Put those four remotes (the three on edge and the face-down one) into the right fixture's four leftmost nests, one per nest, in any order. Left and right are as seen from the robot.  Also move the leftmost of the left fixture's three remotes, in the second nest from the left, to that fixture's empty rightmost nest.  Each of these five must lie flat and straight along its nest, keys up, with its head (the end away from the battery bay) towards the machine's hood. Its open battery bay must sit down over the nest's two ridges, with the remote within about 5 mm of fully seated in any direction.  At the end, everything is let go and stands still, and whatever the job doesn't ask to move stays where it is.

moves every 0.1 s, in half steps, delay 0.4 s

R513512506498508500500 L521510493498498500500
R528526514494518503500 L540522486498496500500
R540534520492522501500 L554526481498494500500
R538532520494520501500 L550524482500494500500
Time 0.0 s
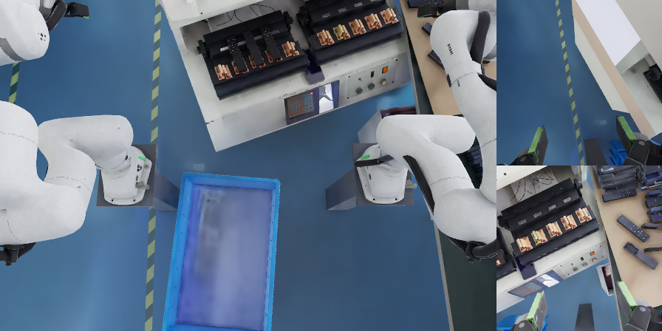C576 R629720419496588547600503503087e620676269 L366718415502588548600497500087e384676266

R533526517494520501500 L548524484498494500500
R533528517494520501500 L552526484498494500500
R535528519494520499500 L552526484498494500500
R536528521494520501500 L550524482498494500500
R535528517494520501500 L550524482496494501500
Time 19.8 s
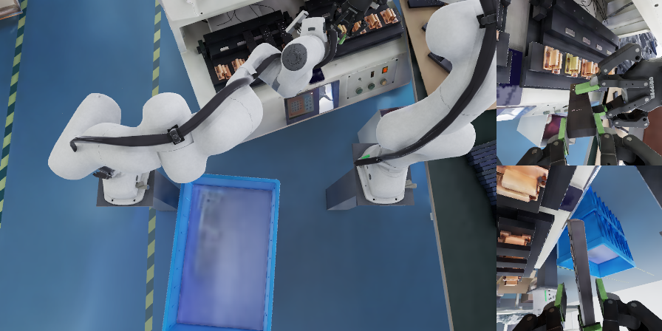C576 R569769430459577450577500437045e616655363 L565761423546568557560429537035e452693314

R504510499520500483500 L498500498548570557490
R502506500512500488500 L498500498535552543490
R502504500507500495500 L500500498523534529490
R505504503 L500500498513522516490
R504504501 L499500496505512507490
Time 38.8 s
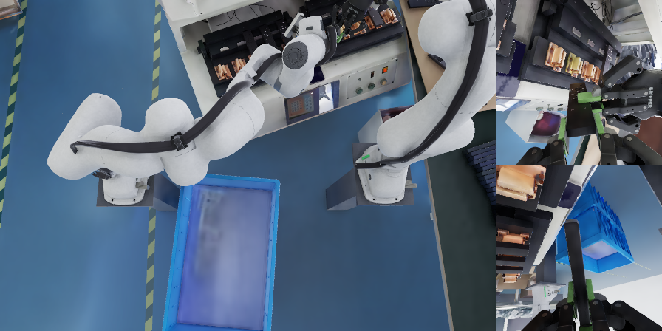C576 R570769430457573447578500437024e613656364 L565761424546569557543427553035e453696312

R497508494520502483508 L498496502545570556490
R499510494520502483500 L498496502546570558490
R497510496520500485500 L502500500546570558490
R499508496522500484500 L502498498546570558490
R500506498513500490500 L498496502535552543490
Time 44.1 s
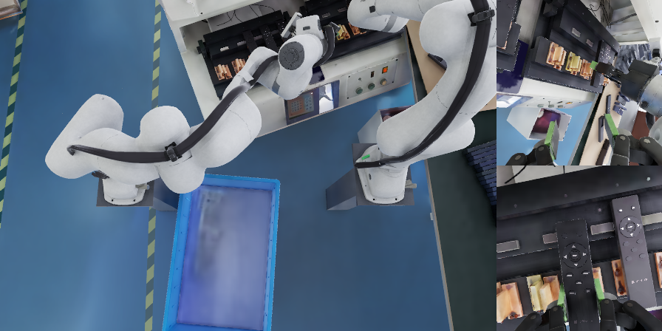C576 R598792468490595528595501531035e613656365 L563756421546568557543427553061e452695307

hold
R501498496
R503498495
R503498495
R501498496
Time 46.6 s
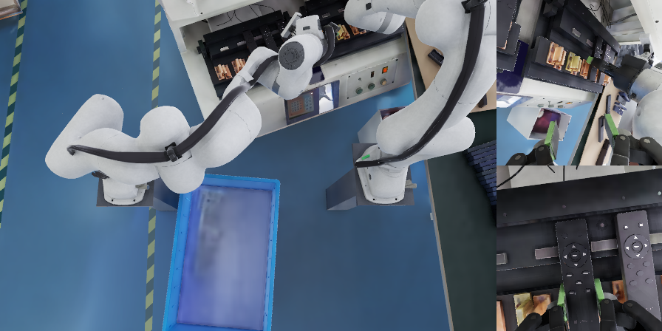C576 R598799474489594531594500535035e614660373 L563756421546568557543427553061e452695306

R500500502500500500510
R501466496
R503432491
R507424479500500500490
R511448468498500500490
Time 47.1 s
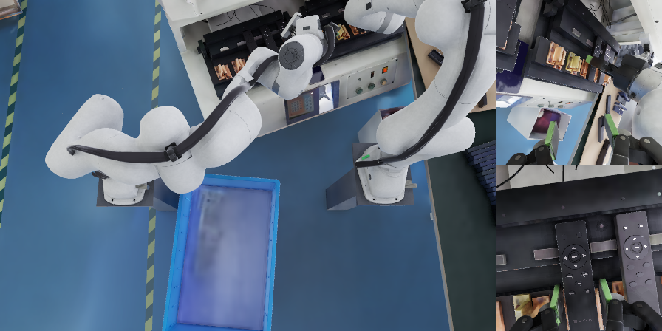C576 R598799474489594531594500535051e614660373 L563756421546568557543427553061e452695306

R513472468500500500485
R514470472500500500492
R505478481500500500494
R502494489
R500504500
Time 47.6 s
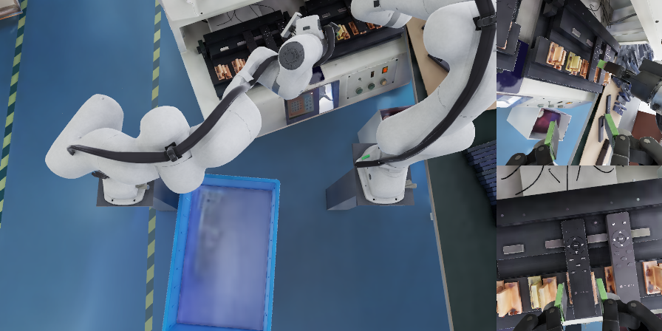C576 R600786470488594531594500535040e615654362 L563756421546568557543427553061e452695306

hold
hold
hold
hold
R502500502500502500500e500500500
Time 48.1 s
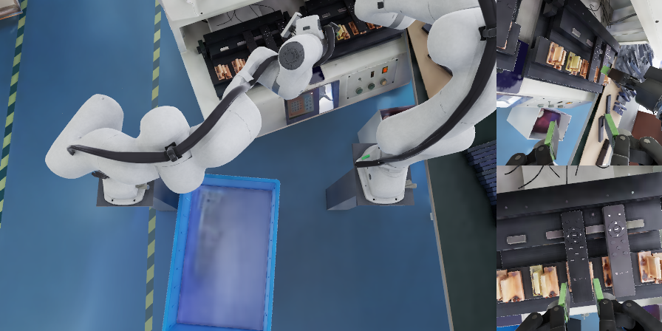C576 R601783467488594531594500535033e615652357 L563756421546568557543427553061e452695306

R508500501498506502500e502500500
R518502501498512502500e502500502
R527504502497518505500e505500503
R535506501495524505500e507502505
R540508500493528507500e507502505
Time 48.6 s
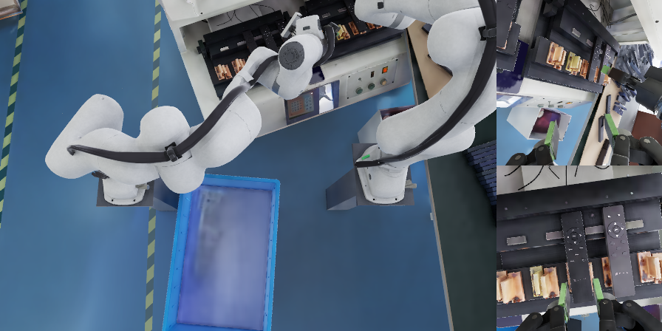C576 R601782467488594531594500534033e615652357 L563756421546568557543427553061e452695306

R549508500493532507500e509502505
R555508499493538509500e509502507
R560510497493542509500e511502506
R566510494491546509500e513502506
R570510493491550509500e513502506
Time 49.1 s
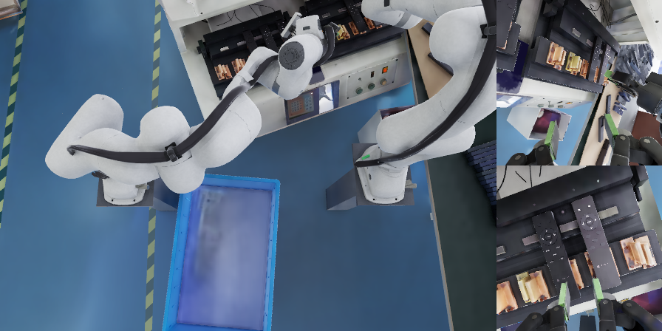C576 R610784467490595530599506513033e617653358 L563756421546568557543427553061e452695306

R576510492491552509500e513502508
R579512488492554511500e515504508
R582512483490558512500e517504507
R584510481490562512500e517504505
R586510478492562511500e517504505
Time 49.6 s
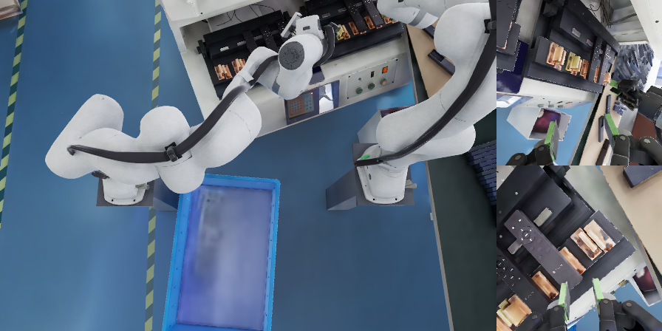C576 R627786466494596527594514470033e620653359 L563756421546568557543427553061e452695306

R585512472492564511500e517504505
R588514468492566511500e519504505
R588512466492568511500e519504505
R587510462491568509500e519504503
R586510456491568509500e518504501
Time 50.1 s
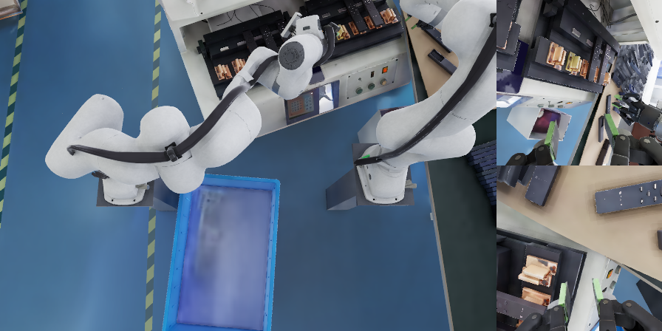C576 R650789461498598522560519422033e624654360 L563756421546568557543427553061e452695306

R582510455493568509500e518504501
R581510451493566509500e520504501
R579510449493566507500e520504501
R575508448493566507500e520504501
R572508446493564507500e518504501
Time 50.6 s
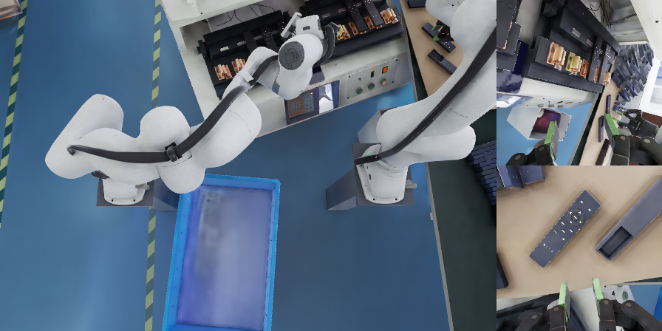C576 R673792450500599516498516401033e629655361 L563756421546568557543427553061e452695306

R568508445493562507500e518504499
R564506445493562505500e518504499
R558506444495560505500e516504498
R554506445495556505500e514502498
R550506446495552505500e514504498
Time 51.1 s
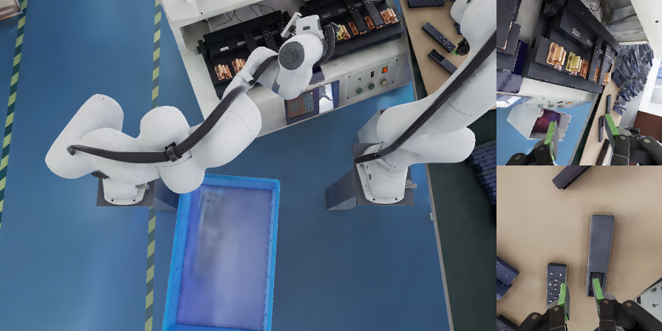C576 R694794436501600510439509421033e634655360 L563756421546568557543427553061e452695306

R545504450494548503500e514504498
R539504453494544503500e512502496
R533504454496540503500e512502496
R532502459496536503500e510502498
R525502466496532501500e508502499
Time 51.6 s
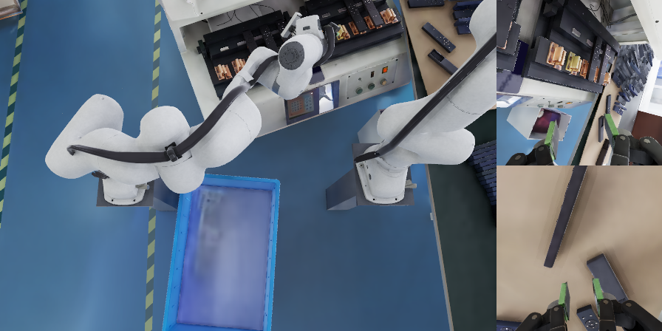C576 R710796419501600504405502468033e639656359 L563756421546568557543427553061e452695306

R520502473496526503500e508502499
R517502477498520500500e508502499
R513502482498514500500e506502499
R505500491500508500500e502500500
Re500500500
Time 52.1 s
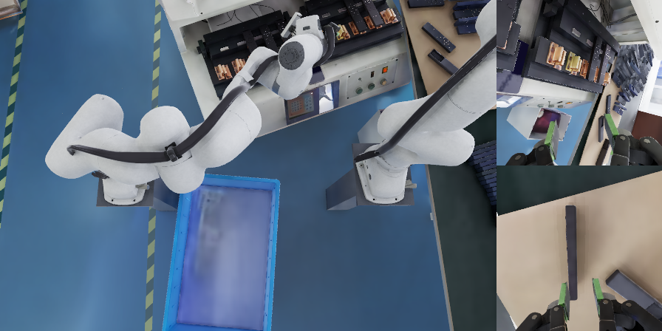C576 R717796409500600501400501500033e641656358 L563756421546568557543427553061e452695306

hold
hold
hold
hold
hold
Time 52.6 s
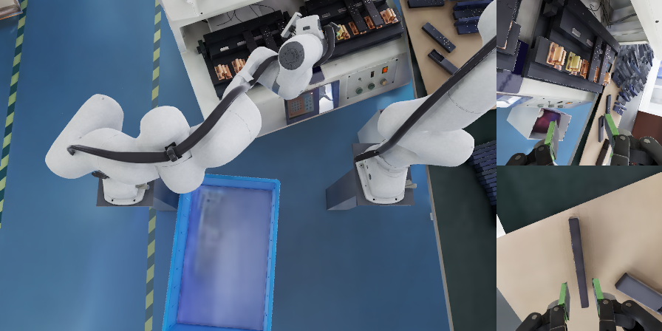C576 R719796407501600500400501507033e642657358 L563756421546568557543427553061e452695306

hold
R498522500
R498544500
R500560502
R502558502
R505532503500500500493
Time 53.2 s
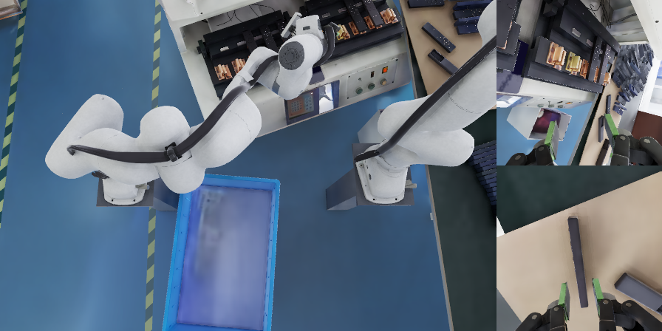C576 R719797407500600500400500507033e642657359 L563756421546568557543427553061e452695306

R504516501500500500493
R503504504500500502468
R500504502500500502473
R500504502500500500476
R500504502500500500485
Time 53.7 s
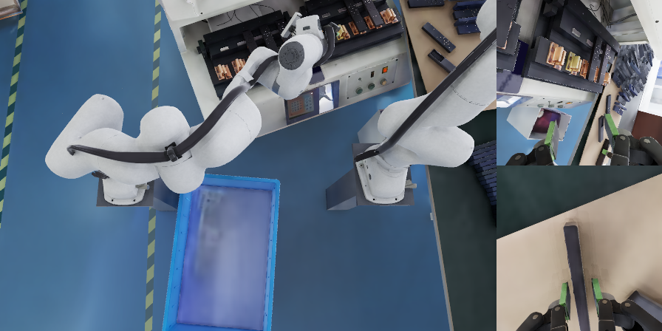C576 R719808406501600500400501507029e646661366 L563756421546568557543427553061e452695306

R500502502500500500485
R500500502500500500485
R500464502
R500428500
R498404498
R495410495
R497458496
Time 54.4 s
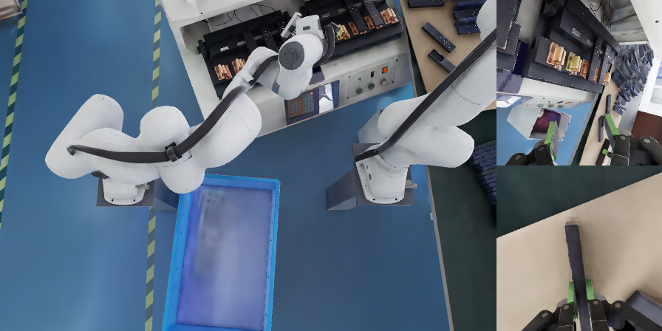C576 R719808407500600500400500507015e645661365 L563756421546568557543427553061e452695306

R500490498
R501508496
hold
R500496500
hold
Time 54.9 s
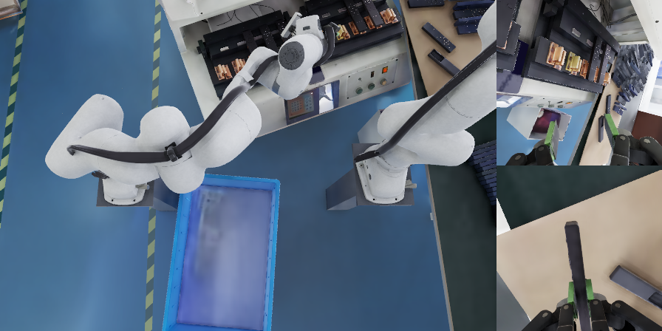C576 R718790407500600500400500507015e639654354 L563756421546568557543427553061e452695306

hold
hold
hold
R497500505500498502490e500500500
R484500517501490504490e496500503
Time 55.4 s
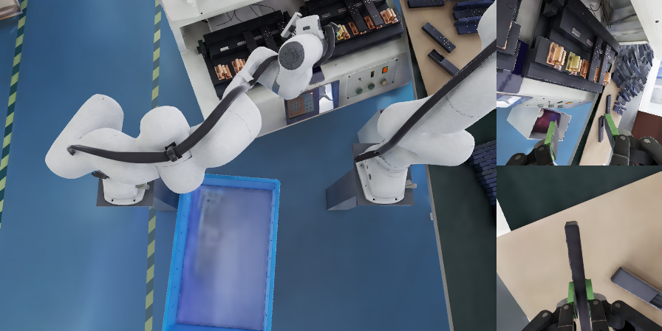C576 R719791407500600500400500507015e640655355 L563756421546568557543427553061e452695306

R467500534499480506490e495500507
R447500549499472508490e490500512
R430498560500462512490e488502514
R414498568500454514490e486502514
R398496573501448516490e484502517
R382496575503442520490e480502517
R366492574504436524490e479502520
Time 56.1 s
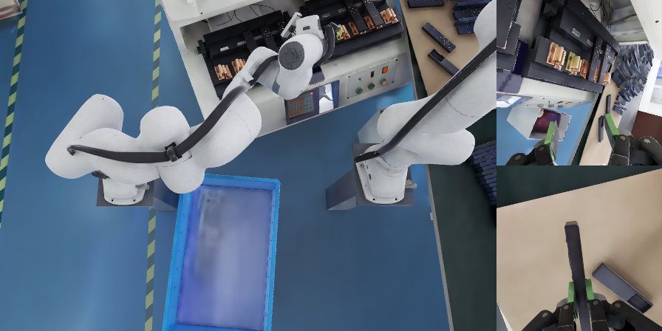C576 R710791414495600499401495488015e638655356 L563756421546568557543427553061e452695306

R355488569504432524490e477502520
R342486563504430526490e475502518
R332484553506428527490e473504519
R330480541507426529490e472504517
R324476528507426531490e472502515
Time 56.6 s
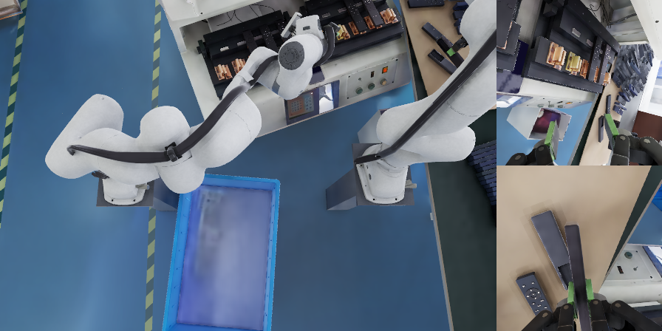C576 R678789433479598493424480438015e633655360 L563756421546568557543427553061e452695306

R322474516507428533490e472504515
R330472503507430533490e472504513
R336470489505434534490e471502511
R345468480505438532490e473502508
R358468474505442532490e475502506
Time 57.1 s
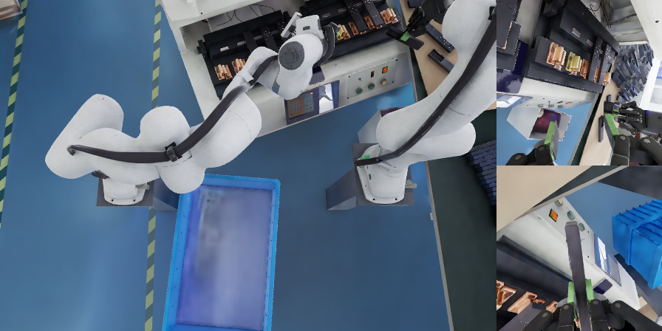C576 R632783443464591478490473404015e625655363 L563756421546568557543427553061e452695306

R373470467505446530490e476502504
R391470467504454528490e480502503
R410476468504462524490e484502502
R431478472501470520490e486502502
R450484480501478516490e490502504
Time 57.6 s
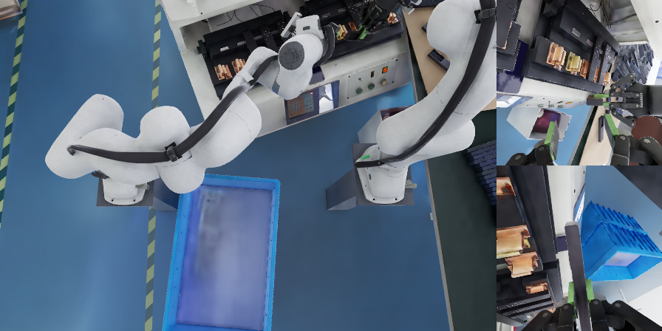C576 R590775438457580458553485417015e617656365 L563756421546568557543427553061e452695306

R472490490502488510490e494502503
R491498497e500502502
hold
hold
hold
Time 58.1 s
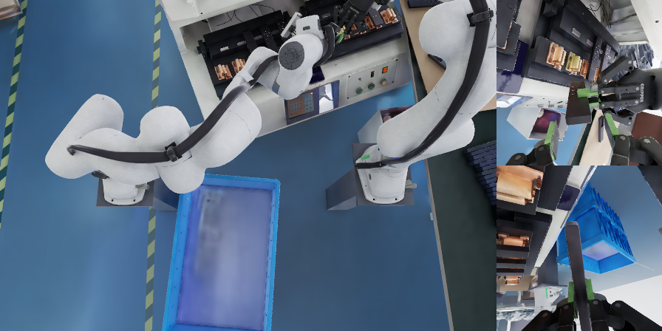C576 R570769430457573447577499436015e613656365 L563756421546568557543427553061e452695306

hold
L503508504
L507512507
L509516509
L509510507
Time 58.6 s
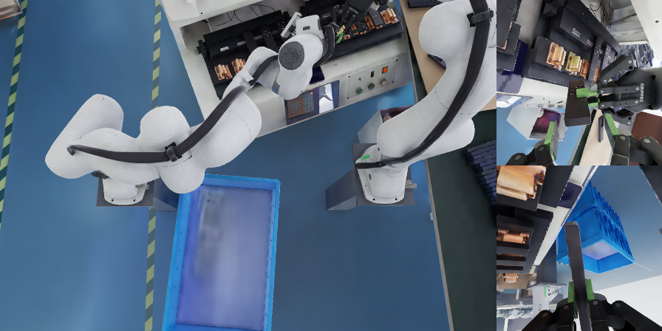C576 R570769430457573447577500437015e613656365 L563756421546568557543427553061e452695307

L505508505500500498494
L507510505500500500494
L505510505
L505506503500500500491
L502500500500500498491
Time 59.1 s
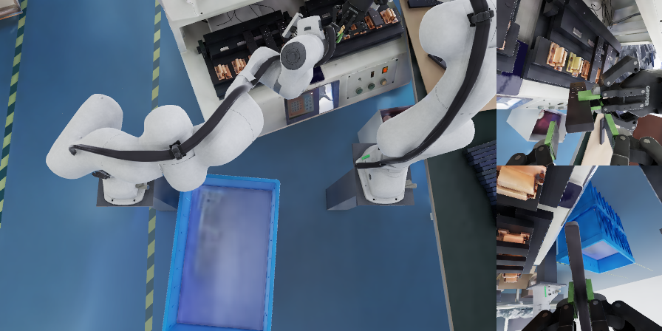C576 R570769430457573447577500437015e613656365 L564759422546569557543427553061e453697308

L502500500500500498460
L502502500500500500460
L500502500500500500460
L500500500500500500464
L500500500500500500464
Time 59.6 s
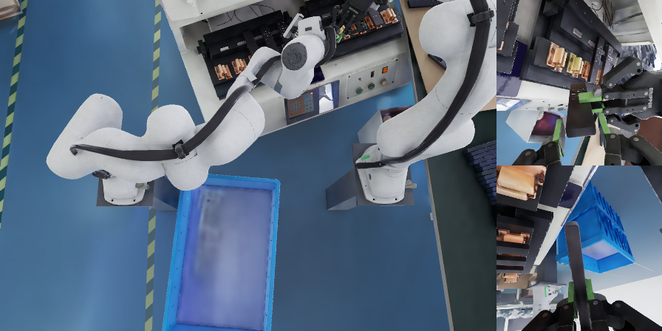C576 R570769430457573447577500437015e613656365 L565760423546568557543427553044e454699309

L500500500500500500464
R500500500500500500540
R500500500500500500540
R500502500503500495540 L500500500510514511490
R500504500509500493533 L500500500518528522490
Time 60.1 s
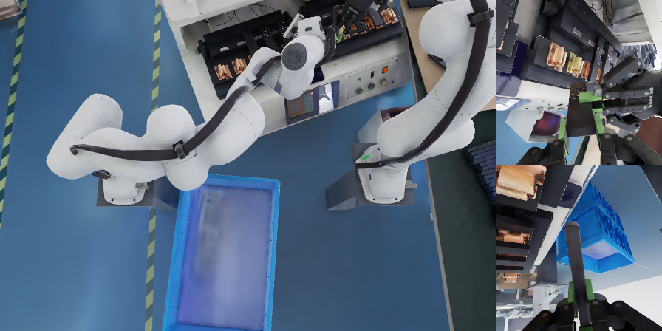C576 R570769430457573447577500437015e613656365 L565761423546568557543427553035e454699309

R502504498516498487525 L500498500531548540490
R499504496520500483516 L498498500543564554490
R499506496520500483508 L500498500548570557490
R499508496520500483500 L498502500548570557490
R504508497520500483500 L498500500546570558490
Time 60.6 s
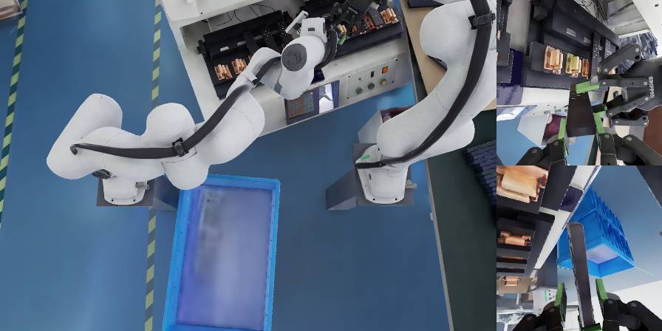C576 R569769430460578452578500437050e613654361 L565761423546568557565431531035e453697310

R502506498520500483500 L498498500546570558490
R500502498513500490500 L498498500533552543490
R502504500507500495500 L498502500523534529490
R505502503 L500502498513520516490
L500500498507512507490
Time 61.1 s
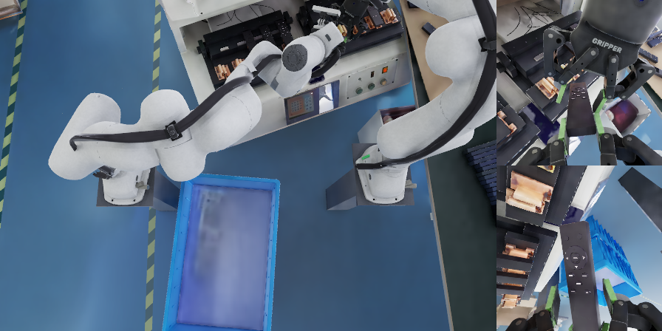C576 R569770430472590465578500437058e613651352 L565761423546568557588474460035e452692315

R500500500500500500460 L496500501503506504490
R500500500500500500460
R500500500500500500460 Le503506491
R500500500500500500460 Le503506491
R498500502500500500463
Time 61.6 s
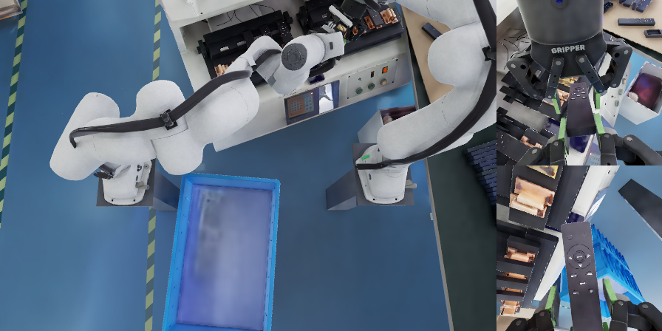C576 R569771429475592470577500437055e613650348 L565761423546568557578500437035e451689318

R498500502500500500464 L504498497
R498500502500500500464 L502498498
R498500502500500500464 L502498498
L502498498
hold
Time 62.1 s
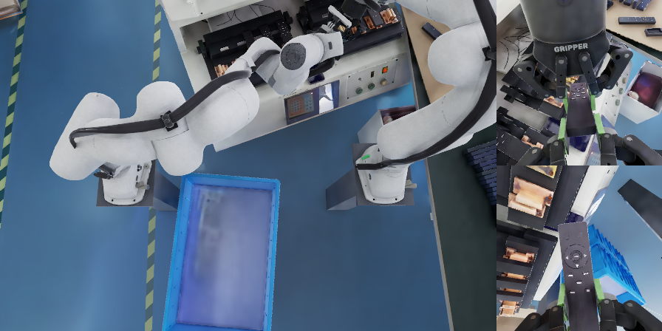C576 R570771429475592470578500437035e613650348 L565761423546568557578500437035e451689318

L502498498
L504498497
L504498497
hold
hold
L502498498502500500527
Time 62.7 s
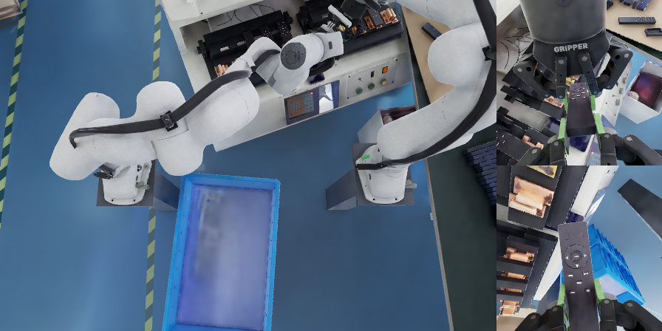C576 R569771429475592470578500437035e613650348 L565761423546569556578500437035e451689318

L502498498502500500527
R506510513510488498490 L494490491500500500527
R516518524518478497490 L486482488500500500519
R522524523519474495490 L467476483500498502509
R521522517519474495490 L456476479
R519520519522472497490 L454478475
R519520519520472497490 L454478477
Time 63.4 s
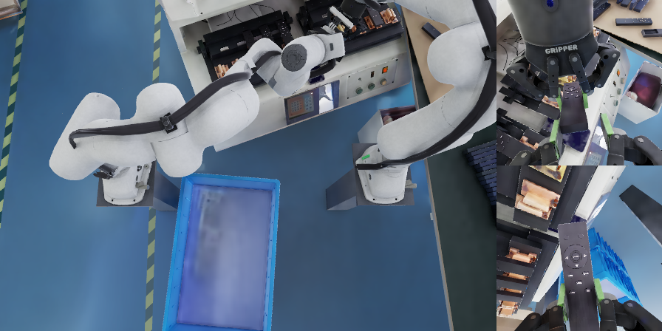C576 R570772432477594473581503442035e612650349 L565759421547568556577500436057e450688316

R521520519520474497490 L467490493
R522520521520474497490 L482500503
R520522523522474497490 L493508509
R518522525521472495490 L494506511
R519522527519472495490 L495504509
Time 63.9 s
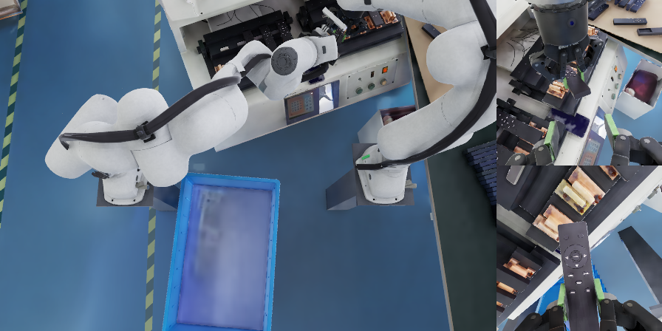C576 R574777438486598486593509465035e612650349 L558752414547568556577500436062e444681309

R517522528520474497490 L495504507
R517520532520474497490 L498502502
R519522531519474495490
R516522536519474495490
R516522538522472497490
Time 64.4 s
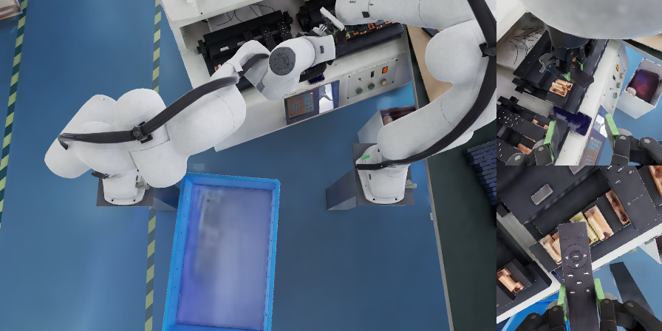C576 R578783447490599504599510493035e612651351 L556752415546568557578500437062e443680309

R515518534520474497490
R514516526516480498490
R510512523512484498490
R506508511506492499490
R505506507504492499490
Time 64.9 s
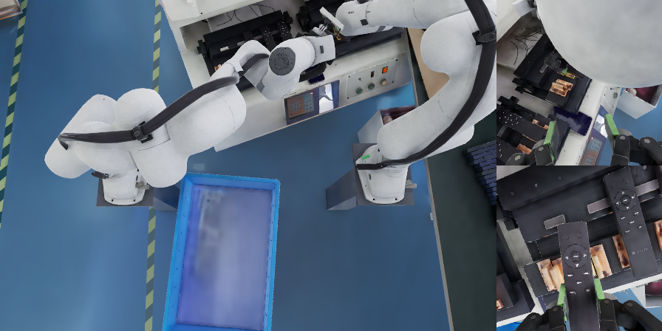C576 R581788456491598520598506517035e611653356 L556752415546568557578500437062e443680309

R504502510506490499490
R508506511506492499490
R506508509506492499490
R504506510506490499490
R506506511506490499490
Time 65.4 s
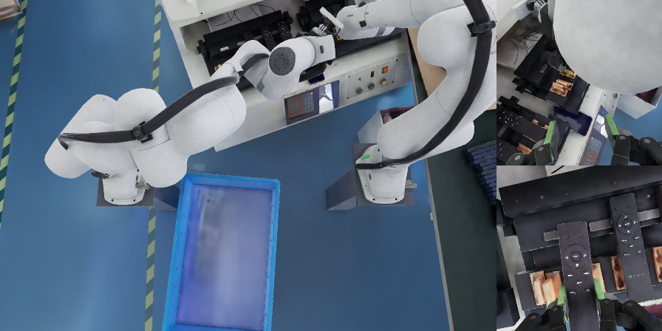C576 R582790462489596527596503529035e610654361 L556752415546568557578501437062e443680309

R507506507504494499490
R504502501
R501498496
R501498496
R503498495
